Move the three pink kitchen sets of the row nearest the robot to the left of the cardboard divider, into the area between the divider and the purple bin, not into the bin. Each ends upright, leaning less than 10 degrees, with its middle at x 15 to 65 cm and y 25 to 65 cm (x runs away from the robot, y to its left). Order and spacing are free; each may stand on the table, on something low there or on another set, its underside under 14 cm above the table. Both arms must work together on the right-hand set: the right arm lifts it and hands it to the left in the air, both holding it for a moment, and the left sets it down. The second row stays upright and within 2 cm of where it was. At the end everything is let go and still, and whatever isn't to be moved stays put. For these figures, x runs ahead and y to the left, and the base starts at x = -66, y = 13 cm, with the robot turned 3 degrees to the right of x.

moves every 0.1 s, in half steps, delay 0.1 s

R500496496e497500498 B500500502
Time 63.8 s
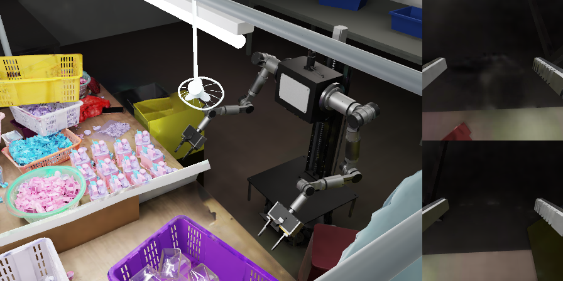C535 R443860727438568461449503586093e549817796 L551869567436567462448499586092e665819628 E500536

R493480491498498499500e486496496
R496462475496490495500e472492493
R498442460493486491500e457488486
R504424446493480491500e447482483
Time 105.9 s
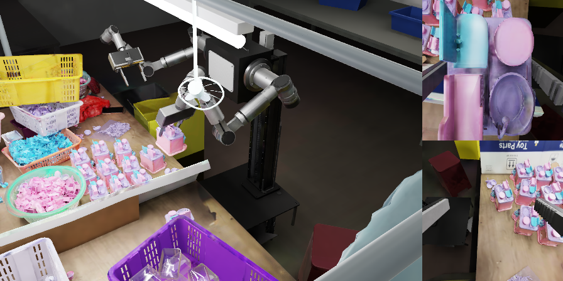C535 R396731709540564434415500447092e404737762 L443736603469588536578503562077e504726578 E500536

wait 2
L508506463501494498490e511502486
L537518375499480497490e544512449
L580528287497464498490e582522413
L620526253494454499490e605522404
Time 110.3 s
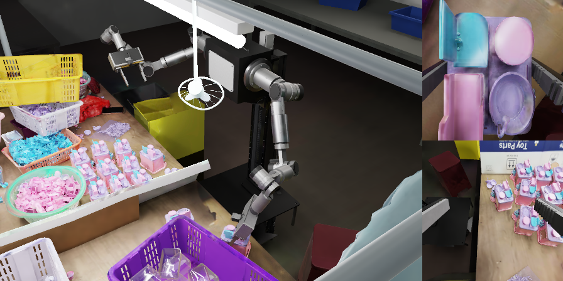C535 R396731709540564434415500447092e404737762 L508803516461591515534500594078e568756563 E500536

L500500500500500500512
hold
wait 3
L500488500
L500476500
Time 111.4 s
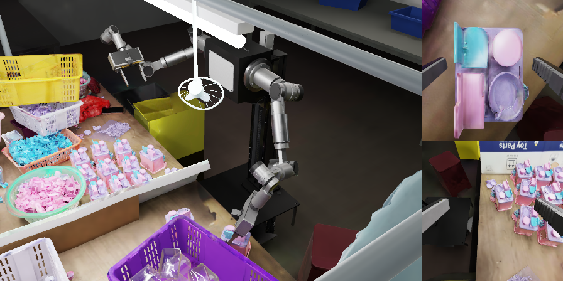C535 R396731709540564434415500447092e404737762 L507798516461591515534500594091e567754562 E500536

L500470500
L500470500
L500480500
L500494500
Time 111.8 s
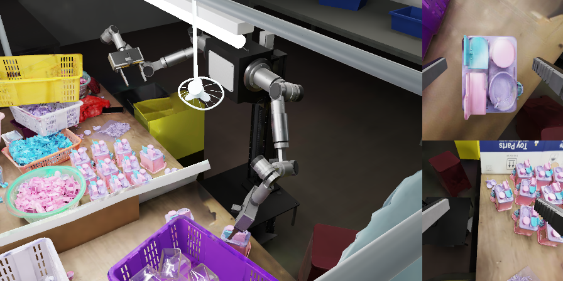C535 R396731709540564434415500447092e404737762 L507792516461591515534500594091e566752560 E500536

hold
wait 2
L466490517501506503500e481500500
L385462564501518510500e430502507
L296412623497532521500e371498521
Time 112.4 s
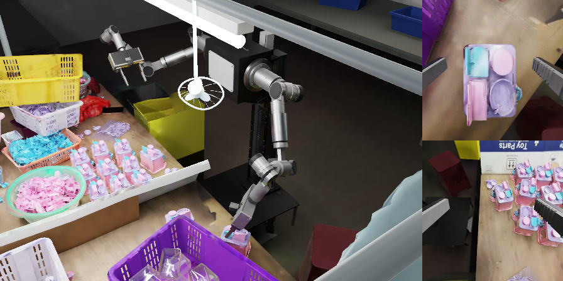C535 R396731708540564434415500447092e404737762 L501790520460590516537500593091e562752561 E500536

L252356666489542531500e333482533
L352400607490526520500e396482522
L375386612488526521500e401468525
L360350648483532525500e379452536
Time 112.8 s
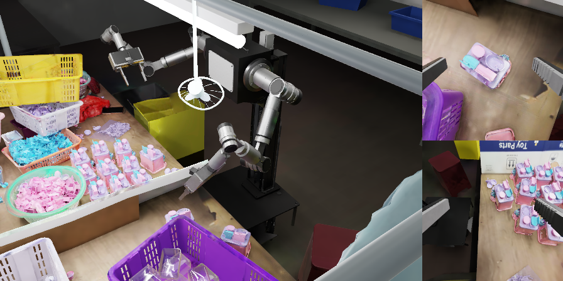C535 R396731709540564434415499448092e404737763 L459765550450584522558514580091e534748566 E500536

L396370620486526524500e405454530
L462444547494510510500e464480514
L493490508
L500500500
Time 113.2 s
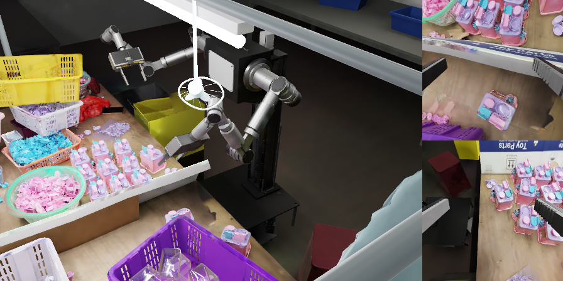C535 R396731709540564434415500448092e404737763 L445748566443579523565527571091e521743571 E500536

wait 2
L486512515504500498500e492502509
L454546563512500488500e474510533
L418584623518500478500e451516567
L397610681519502472500e437520598
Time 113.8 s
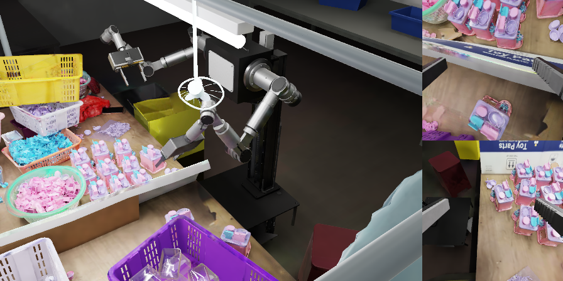C535 R396731708540564434415500447092e404737762 L436757578450582528566515573091e516744579 E500536

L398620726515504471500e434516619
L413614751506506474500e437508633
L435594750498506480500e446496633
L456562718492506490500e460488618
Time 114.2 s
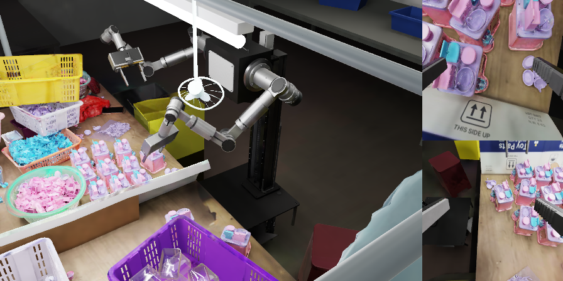C535 R396731709540564434415500447092e404737762 L419780621467588534569498573091e505746599 E500536

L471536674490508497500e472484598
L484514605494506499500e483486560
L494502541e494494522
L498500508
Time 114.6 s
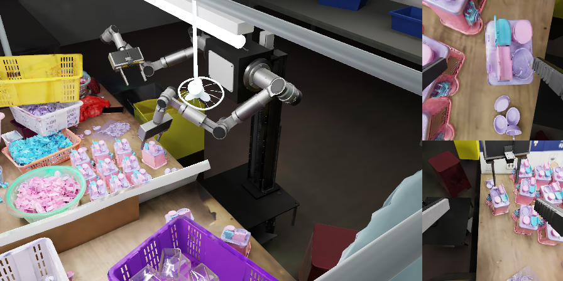C535 R396731709540564434415500448092e404737763 L414787653472591531572499569091e499744617 E500536

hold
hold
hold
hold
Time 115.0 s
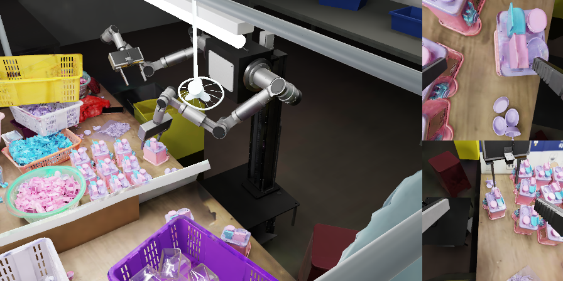C535 R396731709540564434415500448092e404737763 L414787653472591531572499569091e499744618 E500536

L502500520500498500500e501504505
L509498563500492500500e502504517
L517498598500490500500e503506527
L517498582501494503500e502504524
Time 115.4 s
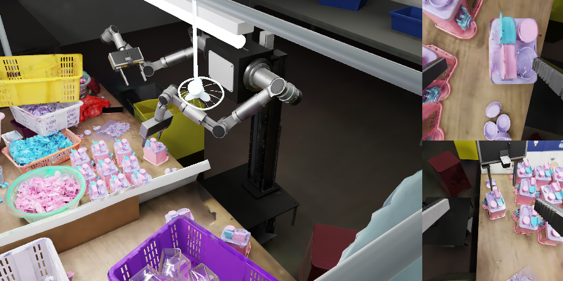C535 R396731709540564434415500448092e404737763 L415787661471591529569499573091e499744619 E500536

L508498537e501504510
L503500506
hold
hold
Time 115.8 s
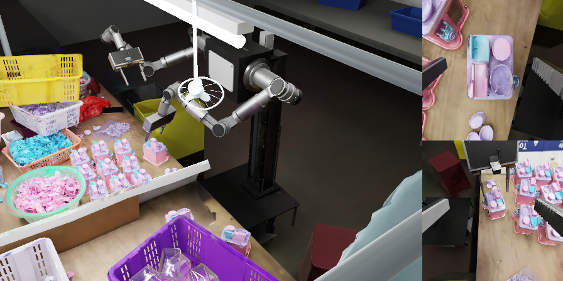C535 R396731709540564434415500448092e404737763 L416786669469591529568500574091e500745622 E500536

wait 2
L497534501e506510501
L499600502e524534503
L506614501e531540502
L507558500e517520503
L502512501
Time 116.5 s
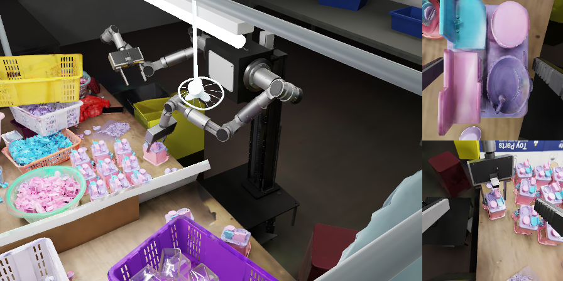C535 R396731709540564434415500448092e404737763 L417804669470591529567499574091e504751622 E500536

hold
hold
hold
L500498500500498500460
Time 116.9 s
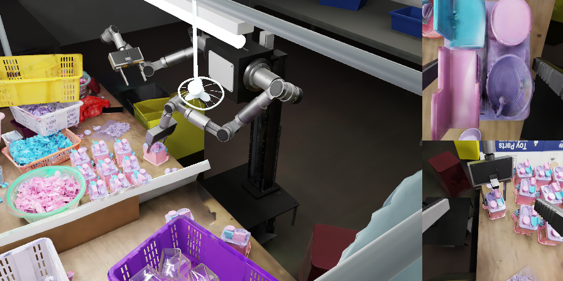C535 R396731709540564434415500448092e404737763 L417804669469591529567499574091e504751622 E500536

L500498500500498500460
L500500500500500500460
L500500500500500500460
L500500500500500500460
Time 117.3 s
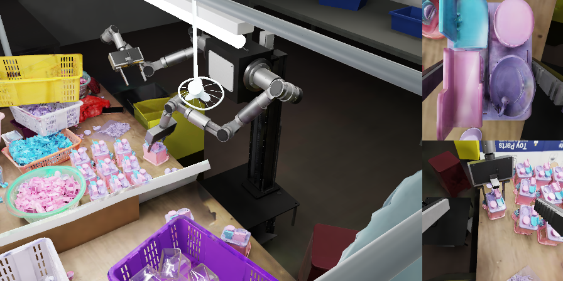C535 R396731709540564434415500448092e404737763 L417804669469591528567500574077e504751622 E500536

L500500500500500500460
L501488498
L500476500
L500470500
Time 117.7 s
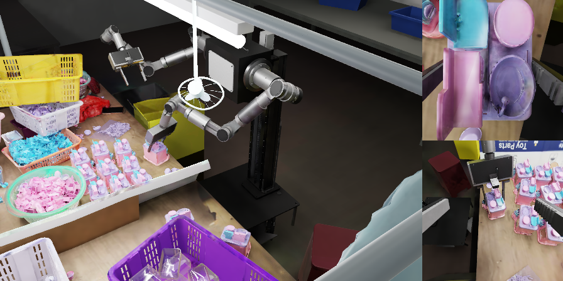C535 R396731709540564434415500448092e404737763 L417802669469591528567500574077e504751622 E500536

L499470502
L498476499
L500476500
L500472500
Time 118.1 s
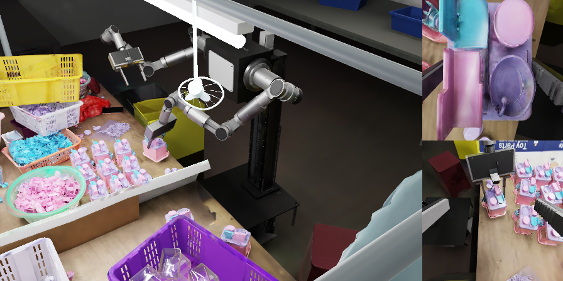C535 R396731709540564434415500448092e404737763 L417797669469591528567500574077e502749622 E500536

L499470502
L499472502
L500478500
L500488500e492490490
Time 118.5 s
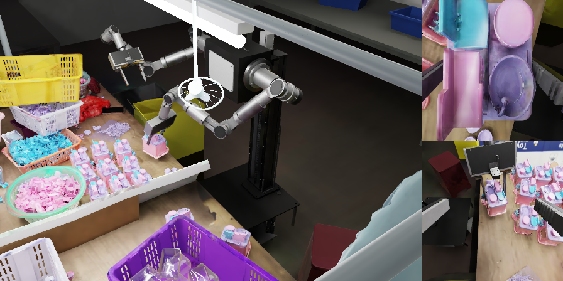C535 R396731709540564434415500448092e404737763 L417791669469591528567500574077e501747622 E500536

Le494492490
hold
hold
hold
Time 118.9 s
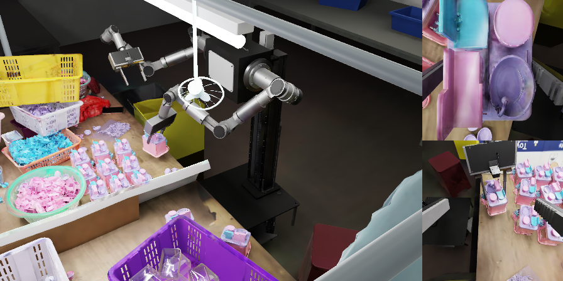C535 R396731709540564434415500448092e404737763 L417790669469591528567499574077e499745618 E500536

L497484473499498497490e492490486
L498442406501498494490e481468445
L501380336501498494490e476442400
L515320302502500501490e476414375
L533286310502506508490e486398374
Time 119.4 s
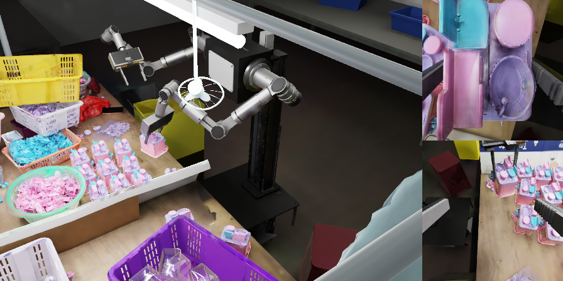C535 R396731709540564434415500448092e404737763 L418767640472591530566496575077e497735605 E500536

L545300345501510514490e496400396
L534362406499508513490e502432434
L516444465500504504490e501470475
L504490493
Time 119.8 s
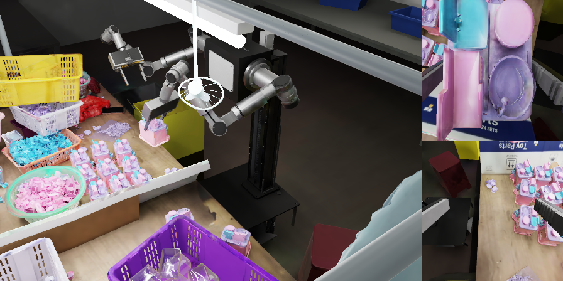C535 R396731709540564434415500448092e404737763 L425738618466589532570501571077e496721588 E500536

hold
hold
hold
hold
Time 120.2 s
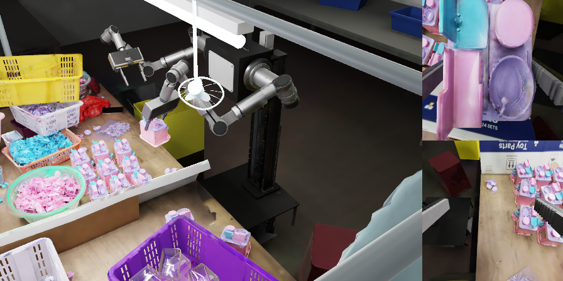C535 R396731709540564434415500447092e404737762 L425738618467589532570500571077e497721587 E500536

L509502482e506502490
L531510432499504497490e523508462
L565516376498506496490e545514429
L598514335498508496490e568518405
L623510319497510498490e586514397
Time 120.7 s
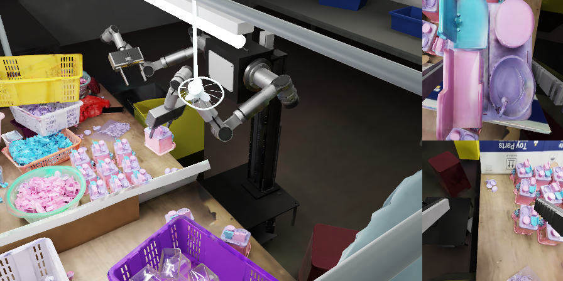C535 R396731709540564434415500448092e404737763 L435740600470590533574500568077e503723578 E500536

L636502327495510501490e596508401
L636494352492510502490e594502416
L614490389492510502490e578496439
L571492435495506501490e549496464
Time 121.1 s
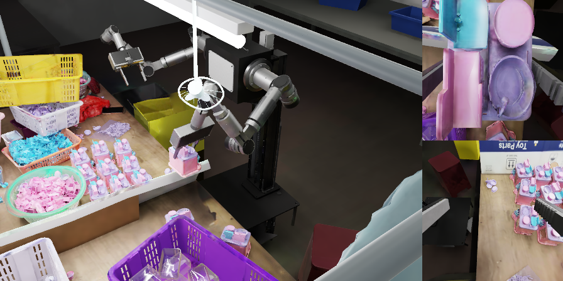C535 R396731709540564434415500448092e404737763 L466740564472591531580504560077e521725559 E500536

L529496475e520498486
L505498496
hold
hold
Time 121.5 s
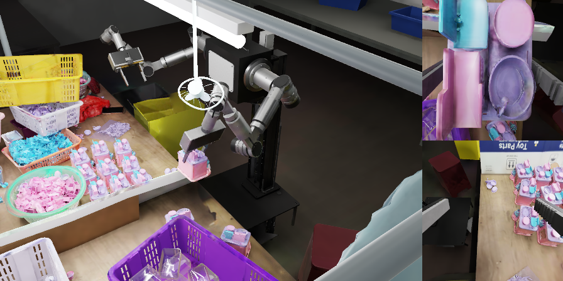C535 R396731709540564434415500447092e404737762 L469739561472591530580505560077e527725555 E500536

hold
L501514498e507510500
L504550493503506499490e522530499
L511596486505512499490e542554500
L523634481507514497490e563570500
L538658479508514495490e577576504
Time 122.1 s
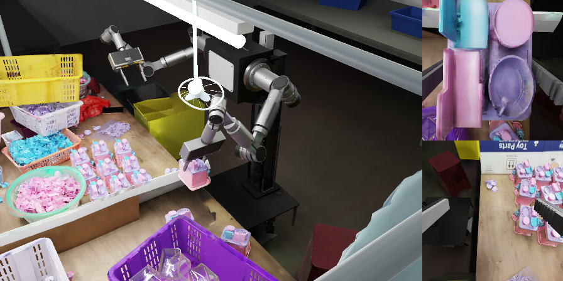C535 R396731709540564434415500447092e404737762 L470753559474590534584504554077e533732556 E500536

L555670477505516496490e586574507
L569666478502516497490e589564511
L573648483500514496490e582550511
L564614487499510495490e565532508
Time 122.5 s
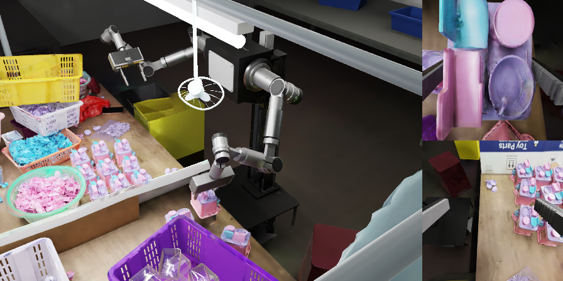C535 R396731709540564434415500448092e404737762 L482787555480590539590501543077e549746557 E500536

L542568492500506496490e539516505
L517526499e515506502
L503506499
hold
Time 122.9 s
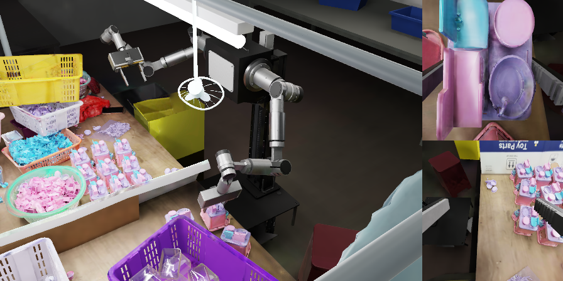C535 R396731709540564434415500447092e404737762 L489800553484590540592499540077e557750558 E500536

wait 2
L500502500
L500506500
L500508500
L500508500
L500508500
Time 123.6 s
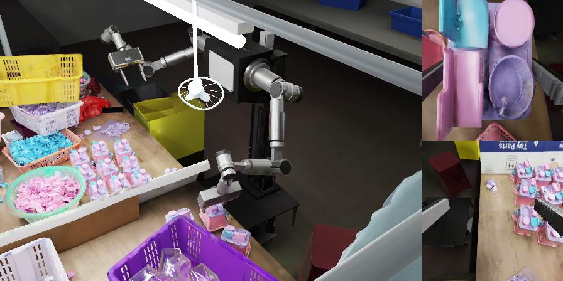C535 R396731709540564434415500447092e404737762 L489801553483590540592500539077e557750558 E500536

L500508500
L500508500
L500508500
L500508500
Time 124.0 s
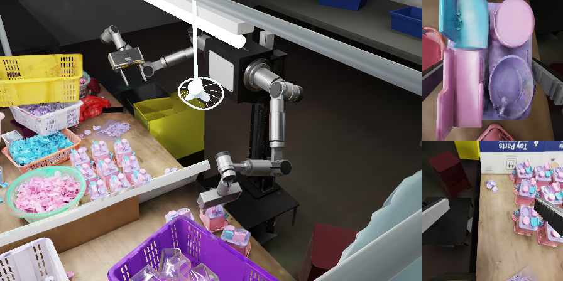C535 R396731709540564434415500447092e404737762 L489802553483590540592500540077e557751559 E500536

L500504500
hold
hold
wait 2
L500500500500500500515
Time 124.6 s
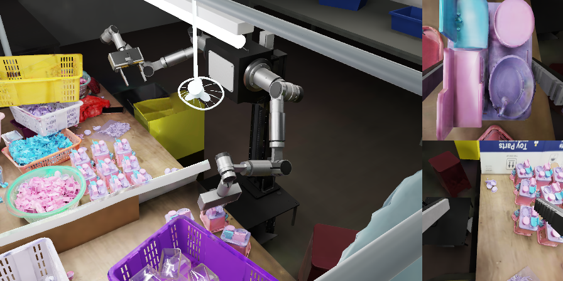C535 R396731709540564434415500447092e404737762 L489803553483590540592500540077e558751559 E500536

L500500500500500500515
L500500500499500502512
hold
hold
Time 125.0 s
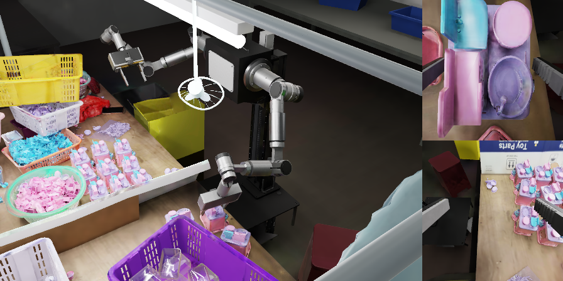C535 R396731709540564434415500447092e404737762 L489803553483590540592500539091e558751559 E500536

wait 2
L500488500
L500476500
L500472500
L500470500
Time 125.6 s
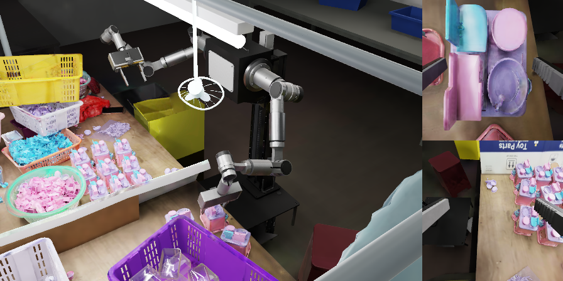C535 R396731709540564434415500447092e404737762 L489801553483590540592500539091e558751559 E500536

L500470500
L500472500
L500472500
L500470500
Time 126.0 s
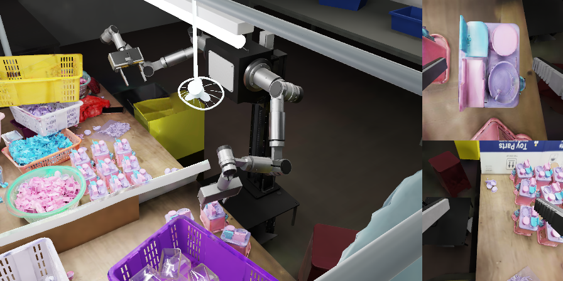C535 R396731709540564434415500447092e404737762 L489795553483590540592500539091e557749557 E500536

L498480499
L498494499
hold
hold
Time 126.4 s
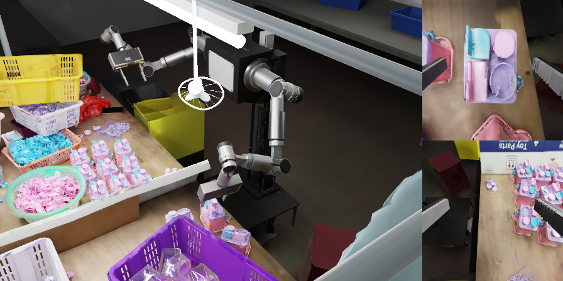C535 R396731709540564434415500447092e404737762 L489791553483590539592500539091e556746555 E500536

hold
L507462500e499486490
L529384499503498499500e499456471
L551334496502500501500e501436459
L550370495497502501500e505446468
L523444497e504476486
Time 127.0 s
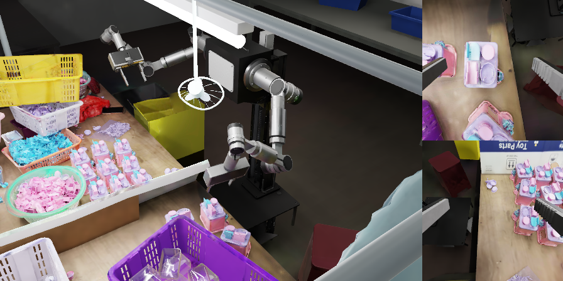C535 R396731709540564434415500447092e404737762 L497765552482590539592501540091e556739551 E500536

L504488500
hold
hold
hold
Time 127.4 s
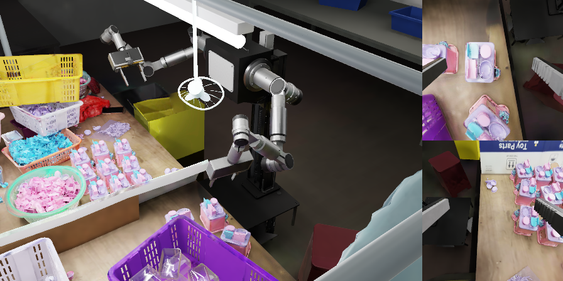C535 R396731709540564434415500447092e404737762 L498763552483590539592501540091e557736549 E500536

hold
hold
hold
hold
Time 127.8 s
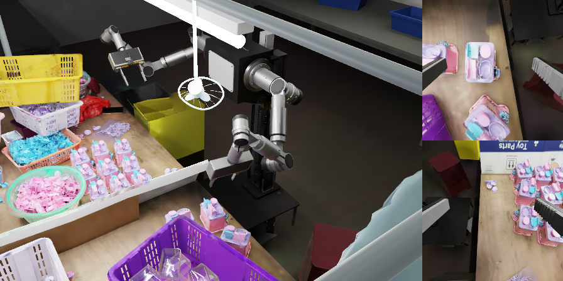C535 R396731709540564434415500447092e404737762 L498763552483590539592501540091e557736549 E500536

hold
hold
hold
hold
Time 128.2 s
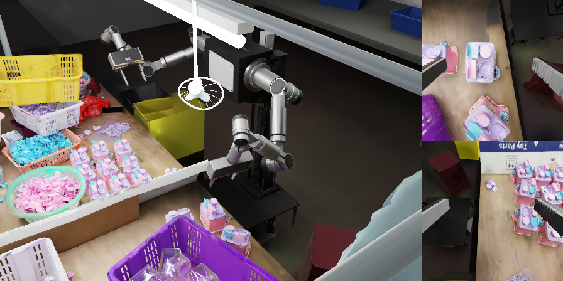C535 R396731709540564434415500447092e404737762 L498763552483590539592501540091e557736549 E500536

hold
hold
hold
hold
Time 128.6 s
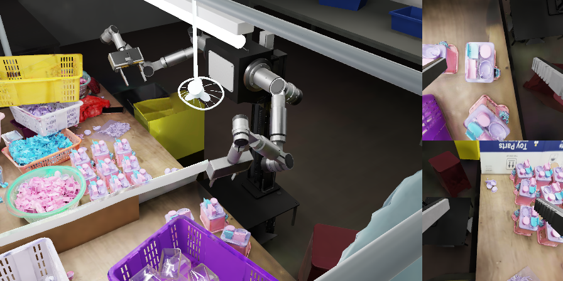C535 R396731709540564434415500447092e404737762 L498763552483590539592501540091e557736549 E500536

done
